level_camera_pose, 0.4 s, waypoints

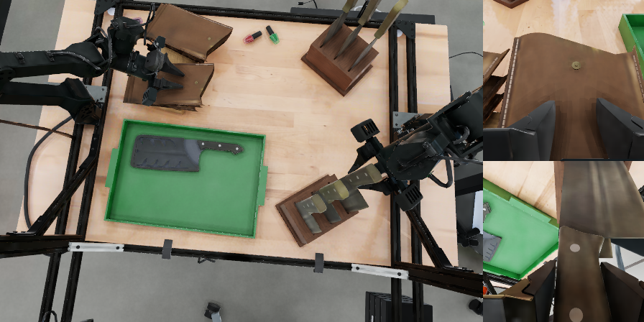R 244 691 107, -45 86 -24, 50 2 -87, 30. L -162 873 407, 84 54 -8, -10 0 -100, 28. Camera 967, 1 98 20, 100 -1 0
R561673277455586476550502413030 L460718352584554492490500400028

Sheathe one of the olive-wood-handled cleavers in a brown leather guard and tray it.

R561660279452585477547503412000
